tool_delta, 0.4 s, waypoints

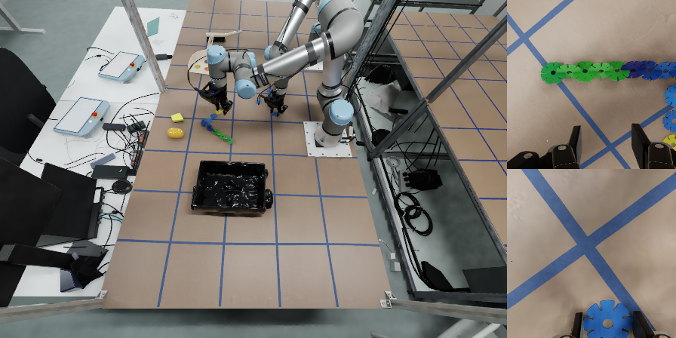R 182 1007 950, 0 100 0, -81 0 59, 44. L -126 843 799, 0 100 0, -81 0 58, 44. Camera 1018, 4 88 48, 100 -5 0

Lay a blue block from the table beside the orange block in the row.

R501509474500500500492 L500500500500500500499
